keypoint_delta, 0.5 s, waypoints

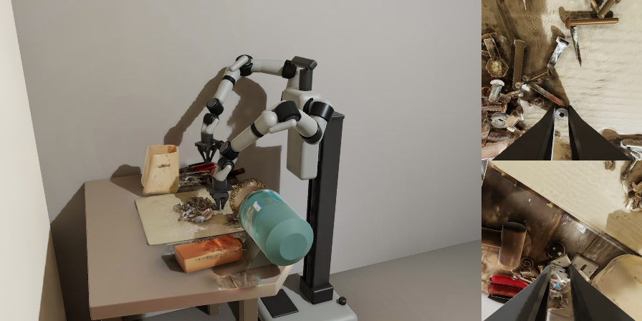R -153 674 1849, 1 100 0, -66 0 -75, 21. L -86 794 1602, 1 100 3, 93 -2 37, 13. Camera 806, 0 34 94, 100 0 0

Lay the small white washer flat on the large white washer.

R500500500503500503497500496 L503469501485501489510500499
